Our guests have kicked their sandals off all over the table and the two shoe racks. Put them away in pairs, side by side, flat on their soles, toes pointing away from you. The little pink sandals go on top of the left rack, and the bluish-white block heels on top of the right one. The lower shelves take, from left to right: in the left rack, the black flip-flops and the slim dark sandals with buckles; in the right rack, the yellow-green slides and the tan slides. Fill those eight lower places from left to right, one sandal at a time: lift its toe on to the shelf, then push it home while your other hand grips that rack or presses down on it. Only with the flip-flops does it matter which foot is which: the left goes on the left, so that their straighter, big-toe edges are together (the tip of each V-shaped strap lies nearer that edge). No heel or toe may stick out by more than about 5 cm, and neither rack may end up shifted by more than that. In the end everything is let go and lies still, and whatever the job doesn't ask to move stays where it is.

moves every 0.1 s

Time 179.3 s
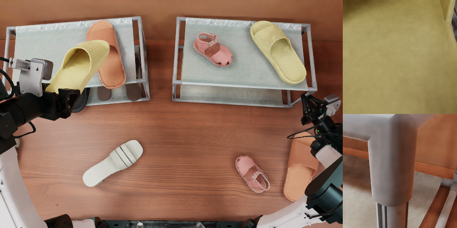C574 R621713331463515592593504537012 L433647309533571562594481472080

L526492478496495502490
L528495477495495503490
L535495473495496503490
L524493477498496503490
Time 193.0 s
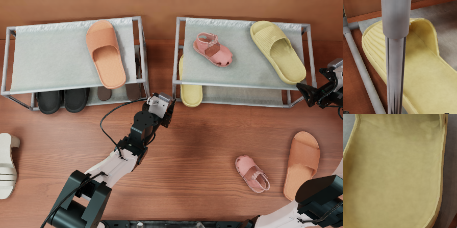C574 R610684334455554572585502552092 L497709326548530582587498450046

R493514501497504502500
R494513501498504501500
R494510499497504501500
R495507497498504501500
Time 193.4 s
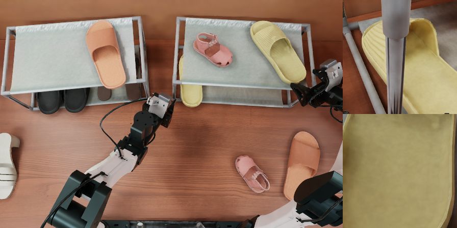C574 R608689336455554571586503551092 L497709326548530582587498450046

R497504497499503500500
R497504496498503501500
R497502497
R497504498
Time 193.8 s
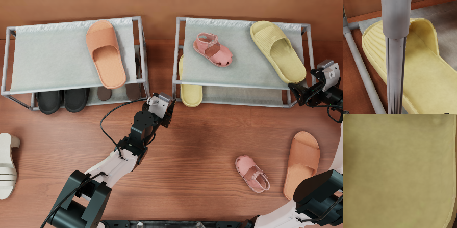C574 R608691337456554572586503551092 L497709326548530582587498450046

R496507498499503500500
R497505497499503500500
R498503495498503501500
R499500494498503501500
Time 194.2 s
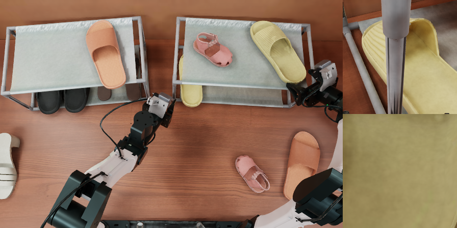C574 R607693338456553572586503550092 L497709326548530582587498450046

R499500494498502500500
R499499494
R499499494
R499499494
R500499496
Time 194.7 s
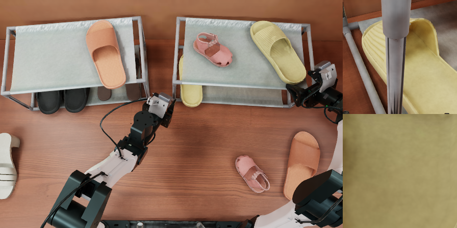C574 R607693336456554572587504550092 L497709326548530582587498450046

R501499498
hold
hold
hold
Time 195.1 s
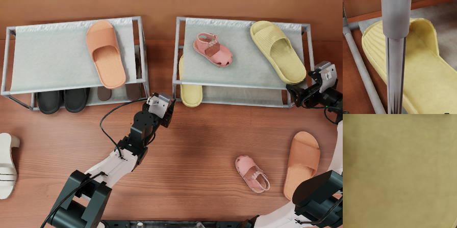C574 R607693336457555572587504549092 L497709326548530582587498450046

R497499504 L503503507
R494499508 L506505513
R492500512 L509506519
R492500515 L512510523
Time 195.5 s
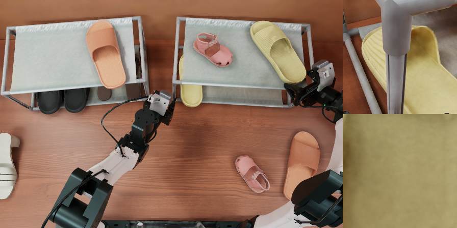C574 R605693337457555571587505549092 L498708329548529583587498450046

R493500517 L511513522
R495500518 L510514520
R497500520 L509513517
R496501522 L509513515
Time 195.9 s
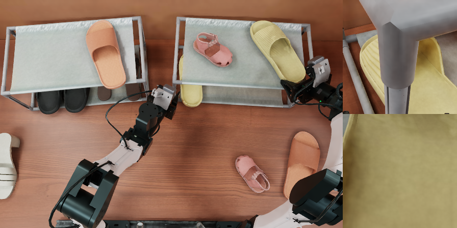C574 R602692340458556572587504549092 L500709334548528583587498450046

R496504521 L507513513
R497507519 L507513511
R499506515 L506512509
R501505513 L505512507
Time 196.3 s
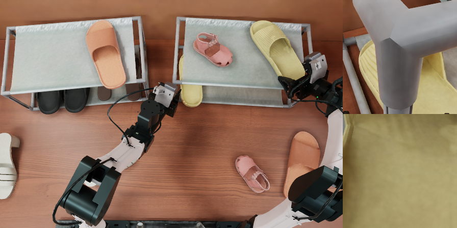C574 R601693343458556572588504548092 L501709336548528583587498450046

R502504511 L504512505
R502505510 L504512505
R504505507501500501471 L504512505
R506504503501500501471 L503510503
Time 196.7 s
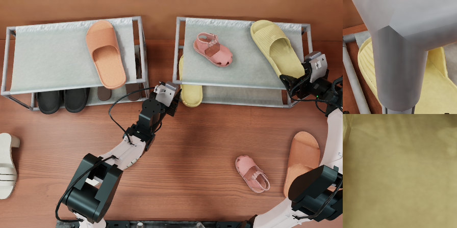C574 R601692344458555572588503548080 L502712337548530582587498450046

R505504501500500501484 L502505501499501500460
R505504501501500501485 L502500501500501500460
R504504502501500501485 L502500501500501500478
R504504501 L500500501500500500490
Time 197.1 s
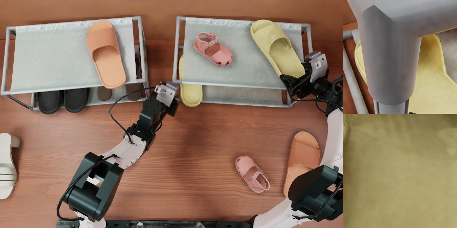C574 R601692344458555572588503548080 L502712337549530582586498449011

R503505501 L500500500500500500490
R503505501 L500500500500500500490
R501500500
R500496500
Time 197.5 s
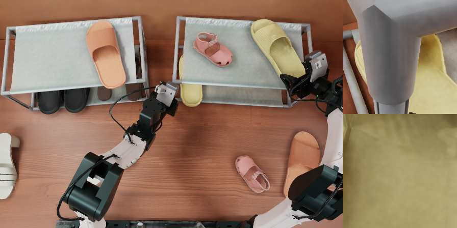C574 R601692344459555573588503548080 L502712337549530582586498449011

R500488500
R500482500
R501480502
R502479504
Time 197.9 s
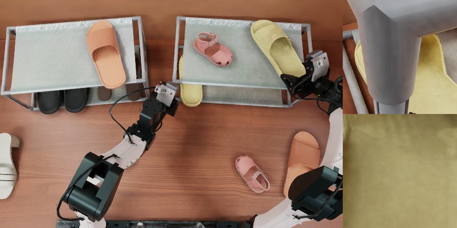C574 R601690343458556571588505548080 L502712337549530582586498449011

R502479504
R501480503
R501481503
R501481503
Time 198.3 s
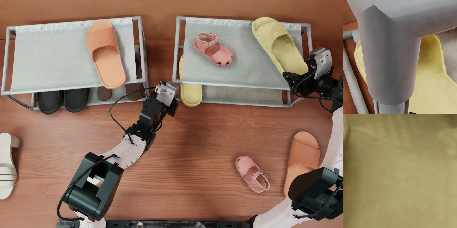C574 R601687344458556571588505548080 L502712337549530582586498449011

R501481503
R501483503
R501487503
R501489503
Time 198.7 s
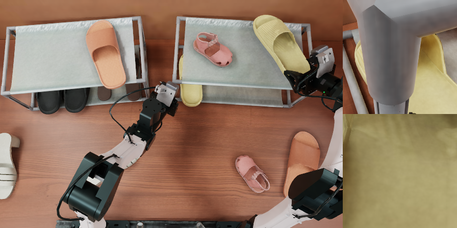C574 R601685344458556571588505548080 L502712337549530582586498449011

R501491502
R501490502
R501490502
R501491502
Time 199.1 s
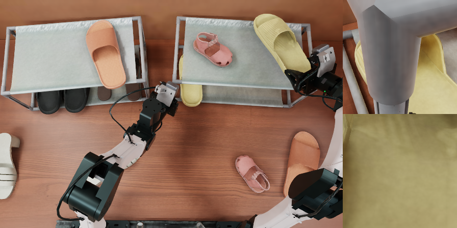C574 R601683344458555572588504548080 L502712337549530582586498449011

R500495501
hold
hold
hold
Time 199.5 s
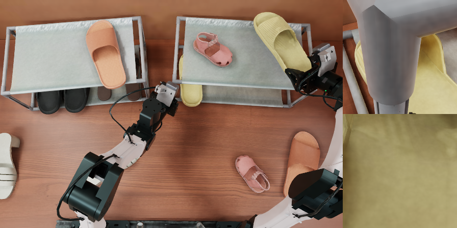C574 R601682344457554572587504549080 L502712337549530582586498449011

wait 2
R498498494
R495496487499500500490
R490492474
R485487462498499500490
R482477456
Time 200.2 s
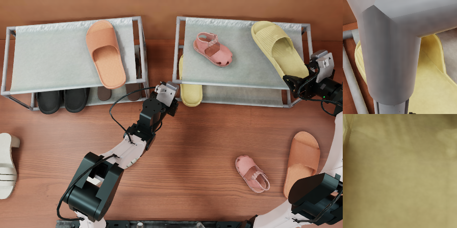C574 R599684338456557570587509548080 L502712337549530582586498449011

R480471455503499498490
R479475454502498499490
R478481454
R484488467
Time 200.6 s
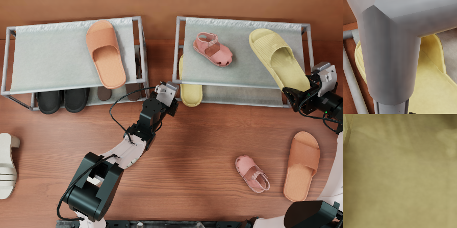C574 R594676325456556570587509548080 L502712337549530582586498449011

R483490467500499499490
R481491463498499499490
R478489456498498499490
R484488467500498497490
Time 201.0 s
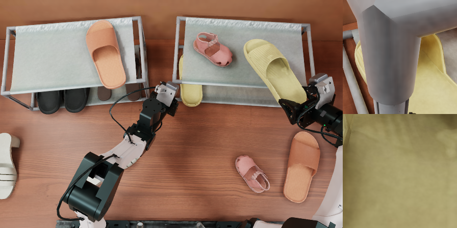C574 R588673315455558568587511548080 L502712337549530582586498449011

R483490467500498496490
R480495463498498497490
R477496457497498497490
R483495468499498496490
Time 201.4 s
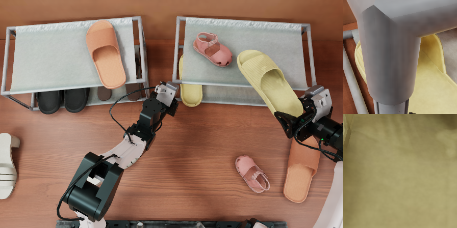C574 R582670304454560565586512550080 L502712337549530582586498449011

R482497469499498496490
R479502466496498496490
R475504459494497496490
R482501469497498495490
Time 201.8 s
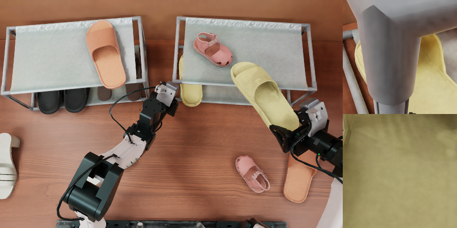C574 R577668294454563563586513549080 L502712337549530582586498449011

R479504470496497495490
R475510467492497495490
R470512462490496495490
R479509471493497495490
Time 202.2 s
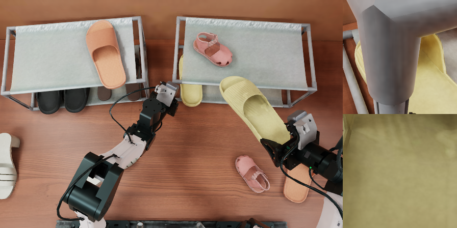C574 R569668285454568557584515552080 L502712337549530582586498449011

R481513475492499495490
R481518475490500495490
R477525475486503494490
R478528477485505493490
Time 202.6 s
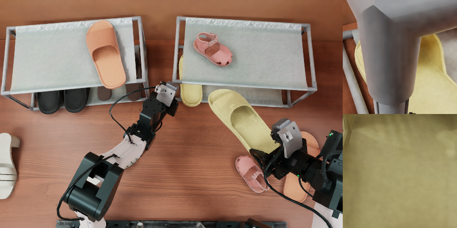C574 R561671279455574549583516553080 L502712337549530582586498449011

R481534485485510492490
R486537492485514491490
R490539499487518491490
R493538504490520491490
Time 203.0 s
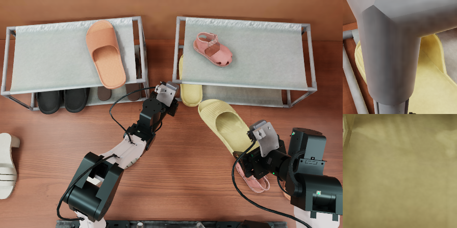C574 R553680278463582543587516546080 L502712337549530582586498449011

R496537507493522492490
R497536509495522492490
R498535510496522493490
R499536512498521493490
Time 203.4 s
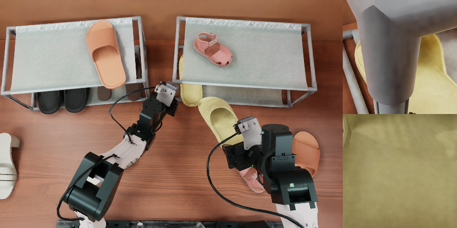C574 R548689283473585546594513531080 L502712337549530582586498449011

R500541515499522493490
R500545516499522493490
R501546516500523493490
R504535509500518494490
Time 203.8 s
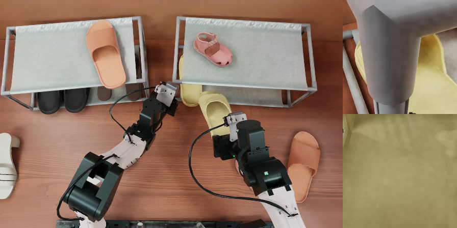C574 R544700290483585550598511516080 L502712337549530582586498449011

R506535509501518494490
R504536513503517494490
R502542516503518494490
R506536507501515494490
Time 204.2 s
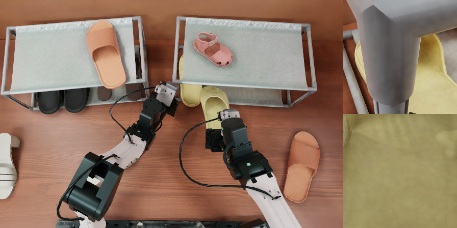C574 R542710297490583555599510504080 L502712337549530582586498449011

R508530505501513494490
R507525507502511494490
R507525510502509494490
R509527508500507494490
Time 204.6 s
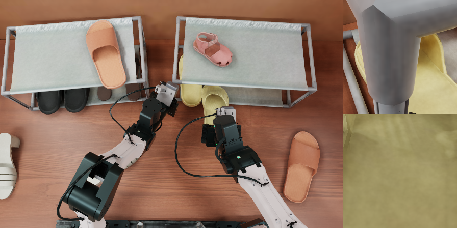C574 R541717302495582557600509496080 L502712337549530582586498449011

R511524508500505494490
R511523509500504495490
R510523509499502495490
R509523509498502495490
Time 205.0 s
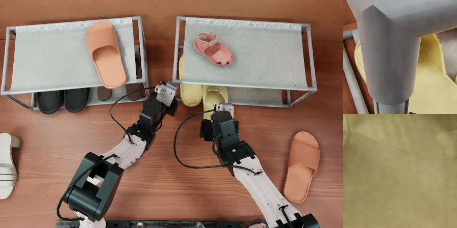C574 R541721307497581559599509494080 L502712337549530582586498449011

R509522507498501495490
R510521507499501495490
R510521510502502495490
R510522512504502495490
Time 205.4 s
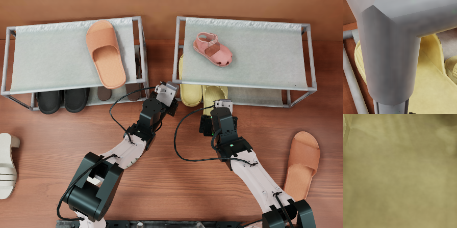C574 R541725313497578562599509494080 L502712337549530582586498449011

R511526518505502494490
R512528522505501494490
R512528522505501493490
R512524521504501493490
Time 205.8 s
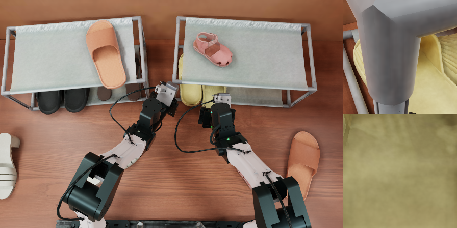C574 R542731324497571570599510495080 L502712337549530582586498449011

R512519520503501493490
R511514512501502494490
R511512511502502494490
R510510512503502495490
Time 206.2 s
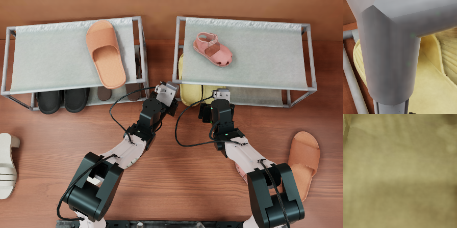C574 R543734330497568573600509496080 L502712337549530582586498449011

R510510513503502495490
R509508506501502495490
R508506505501503496490
R508505506502503496490
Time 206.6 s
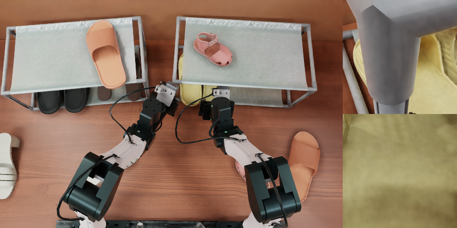C574 R543735333498566575600508496080 L502712337549530582586498449011

R508505508503503496490
R509505506502503496490
R508505506504503496490
R508505506507503496490
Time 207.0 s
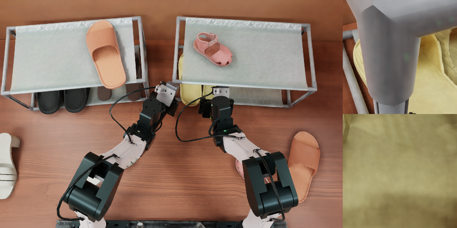C574 R543736336497563578600508497080 L502712337549530582586498449011

R509506504506503495490
R510506498503503495490
R510507494500503495490
R510506493499503495490
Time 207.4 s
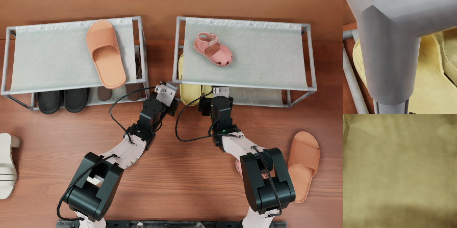C574 R543736339497559581600509497080 L502712337549530582586498449011

R510506493499504495490
R510506493499504495490
R510506493499504495490
R509506493499503496490
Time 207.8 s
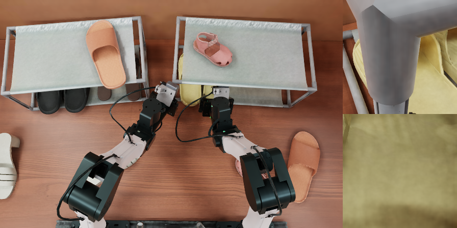C574 R544737338499559580600507496080 L502712337549530582586498449011

R506503496500502497490
R505503496
R503503497
R502502497
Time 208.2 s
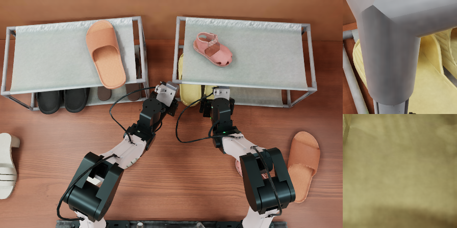C574 R545737337501559581600505495080 L502712337549530582586498449011

R501502498
R501502498
R500501498
hold
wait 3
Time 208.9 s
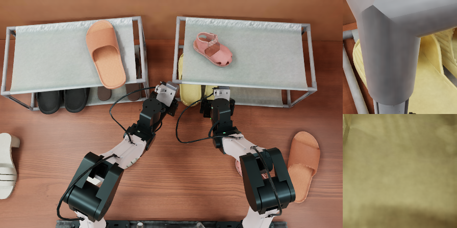C574 R546738337502559581600504494080 L502712337549530582586498449011

R499500500500500500514 L500500500500500500535
R499500500500500500514 L500500500500500500535
R499500500500500500510 L500500500500500500522
R498497503
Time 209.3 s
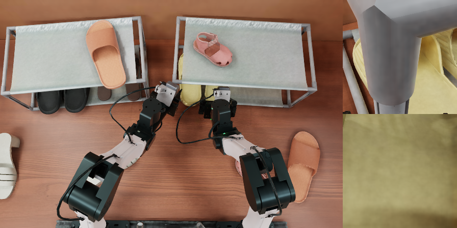C574 R546739336503560580600503494092 L502712337549530582586498449045

R498496503
R498496503
R498496503
R498497503
R498494496 L497498494
R497492489 L494496488
R498485476 L487493475
R497477467 L481486465
R495471465 L479475464503499499500
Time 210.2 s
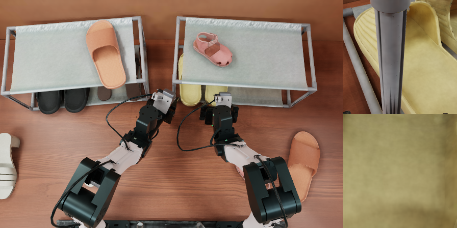C574 R547735328503561579600502494092 L498715330548534581586498450045

R487472475501500501500 L479479469504498499500
R482476484499500500500 L479491471502497500500
R472476492 L476505470500497501500
R466470500502500501500 L472509468499496501500
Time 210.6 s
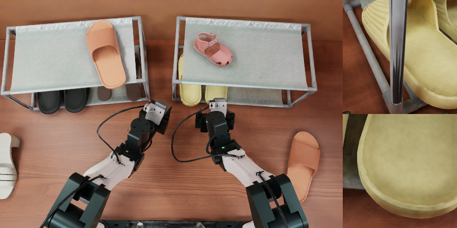C574 R540731321502566575600500497092 L492715320547534581587498451045

R461461507506500502500 L470507468499496501500
R473464509507501503500 L478501478500497500500
R473466506507501503500 L477497478501497500500
R470466504506500503500 L474496474500496500500
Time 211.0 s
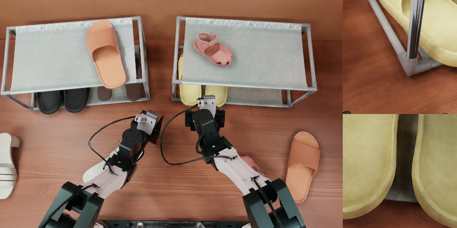C574 R530725321501565576600499500092 L484718312544537582589498454045

R461462503507499503500 L469496468499496501500
R471465505507500504500 L478495477
R472465504507500504500 L477495477500497500500
R470465502507500504500 L473496473498497501500
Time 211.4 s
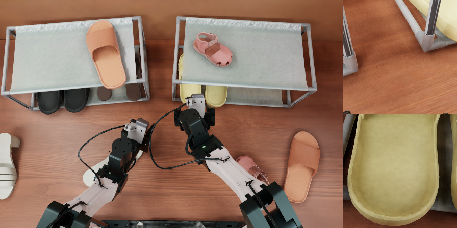C574 R520719321498563578600499503092 L475718305539540583591498458045

R462461500508498504500 L467494468498497501500
R471467501507499504500 L479491478
R472468501507500504500 L480492478502499500500
R470467500507500504500 L476496474500498501500
